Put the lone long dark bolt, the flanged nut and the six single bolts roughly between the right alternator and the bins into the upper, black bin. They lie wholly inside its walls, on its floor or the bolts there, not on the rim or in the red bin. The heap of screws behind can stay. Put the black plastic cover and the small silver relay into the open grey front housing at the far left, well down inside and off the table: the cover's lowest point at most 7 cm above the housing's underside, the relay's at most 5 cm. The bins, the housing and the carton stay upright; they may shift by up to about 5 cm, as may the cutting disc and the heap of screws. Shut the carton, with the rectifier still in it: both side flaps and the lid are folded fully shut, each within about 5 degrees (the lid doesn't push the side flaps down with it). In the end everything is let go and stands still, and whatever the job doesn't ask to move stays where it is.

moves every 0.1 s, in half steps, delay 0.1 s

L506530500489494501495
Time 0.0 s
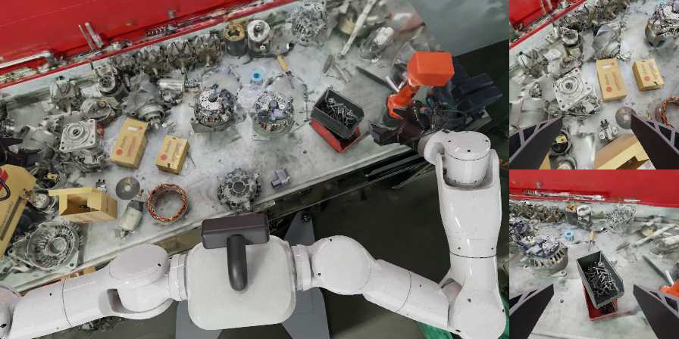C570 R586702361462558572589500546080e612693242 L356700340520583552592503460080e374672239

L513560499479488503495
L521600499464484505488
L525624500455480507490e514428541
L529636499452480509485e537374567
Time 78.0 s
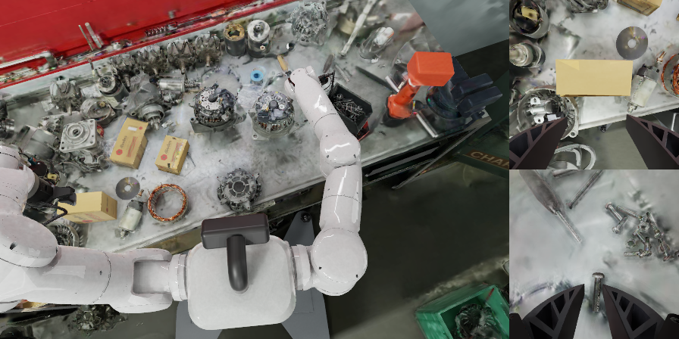C570 R553786436524586545545531416019e556707334 L365732309500600500599500511070e411624260

R498502500500500500491
R498502500500500500495
hold
hold
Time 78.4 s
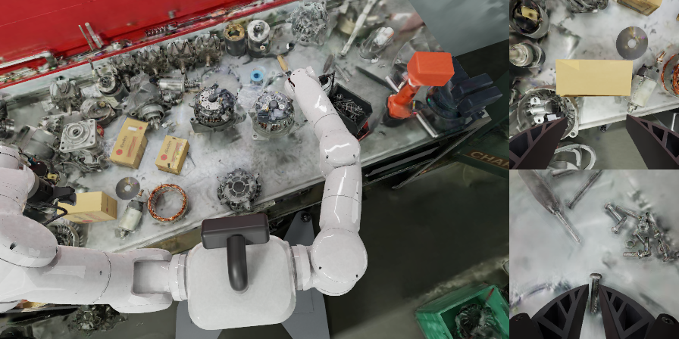C570 R553787436525586545545531416011e556707334 L365732309500600500599500511070e411624260

hold
R498502500
R500504500
R500504500500500500488
R500504498498500500488
R499502498498500500494
R499502498498500500494
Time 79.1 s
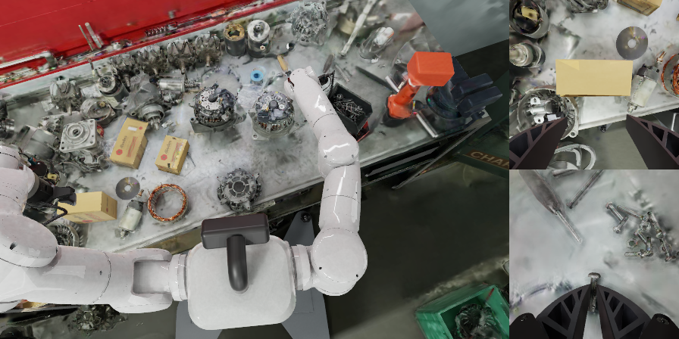C570 R553787436525586545544531416006e556707334 L365732309500600500599500511070e411624260

R500502498500500500494
R499492498
R497480495
R493464494
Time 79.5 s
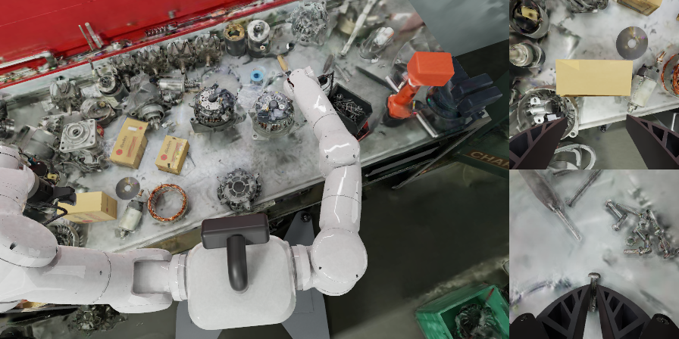C570 R553787435525586545545531416006e556707334 L365732309500600500599500511070e411624260

R489454493
R485452494
R484452496
R486454497e515490498
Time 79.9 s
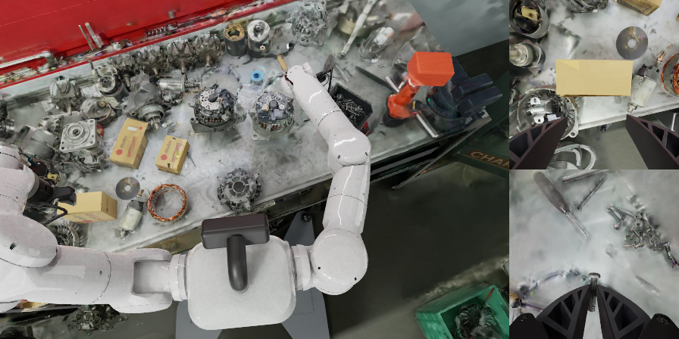C570 R550779433525586544545530416006e562703333 L365732309500600500599500511070e411624260

R488458497e513492497
R492476498
R500488502
R503494503
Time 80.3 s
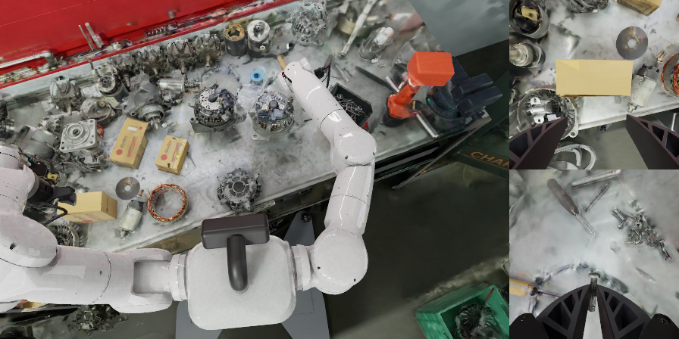C570 R547773432525586545545531416006e564701333 L365732309500600500599500511070e411624260

R503494503
R503494503
R503494503
R503496503
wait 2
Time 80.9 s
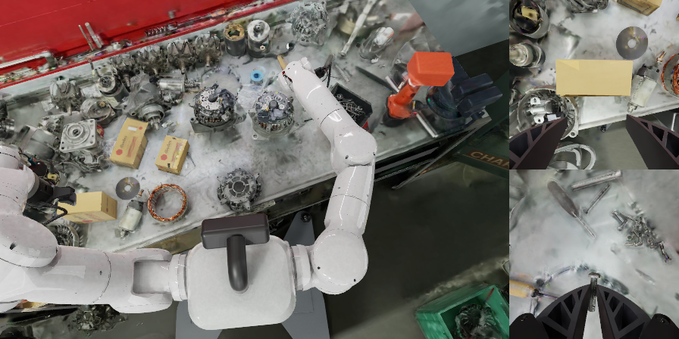C570 R548772433525586545545531416006e564701333 L365732309500600500599500511070e411624260

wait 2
R500470498
R500438498498498500494
R513400491498498500494
R521384481496498499494
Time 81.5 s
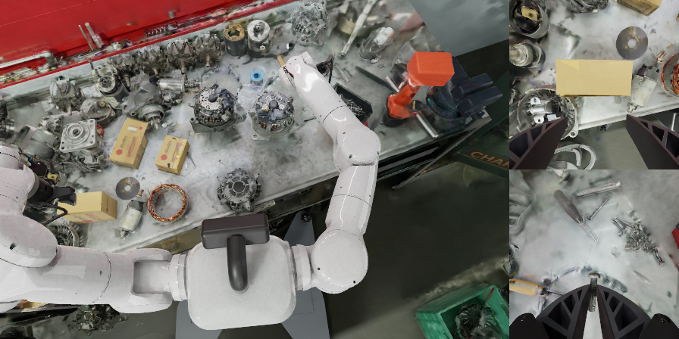C570 R548767432525586544545530416006e565698333 L365732309500600500599500511070e411624260

R548392458497496497494
R565410440495494497494
R586448421492496498494
R590472414494496499494
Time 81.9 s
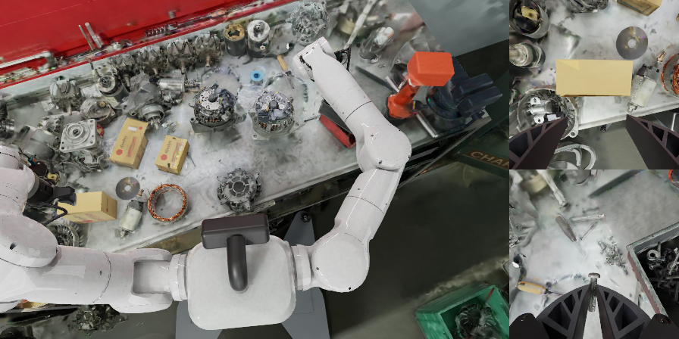C570 R558744422525588541548525416006e580688326 L365732309500600500599500511070e411624260

R596500407493496496494e599484420
R596512407493494496494e588486415
R585534418493496496494
R572548430492498498494
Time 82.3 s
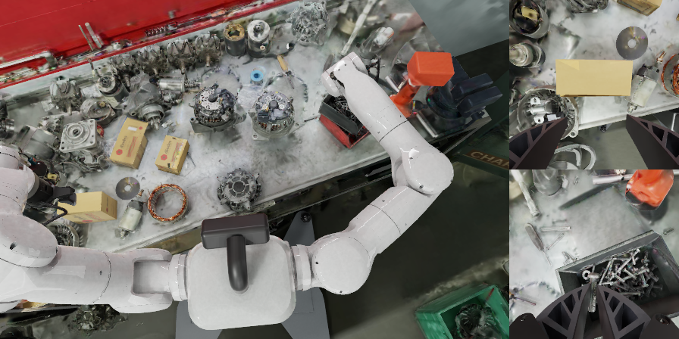C570 R576744404526589537551520416006e598685312 L365732309500600500599500511070e411624260

R542560455494496499494
R522566477
R507544489497498497514
R504518493497500497511
